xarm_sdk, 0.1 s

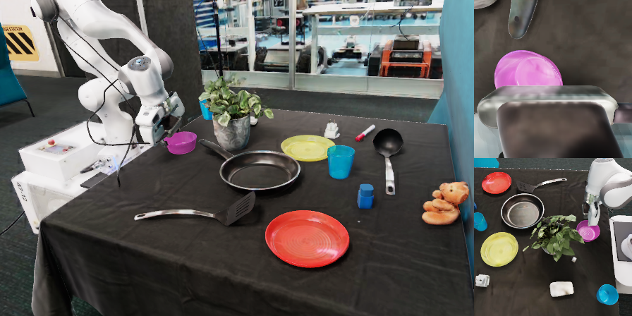R 296 -61 75, 1 28 -96, 0 -96 -28, 66. Camera 1007 -916 533, -42 78 -46, 90 44 -7
arm.set_servo_cartesian([296.1, -61.2, 75.5, -163.9, -0.4, 0.1])
arm.set_gripper_position(693)

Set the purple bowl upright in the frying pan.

arm.set_servo_cartesian([298.5, -63.0, 77.2, -163.8, -0.3, -0.1])
arm.set_gripper_position(684)
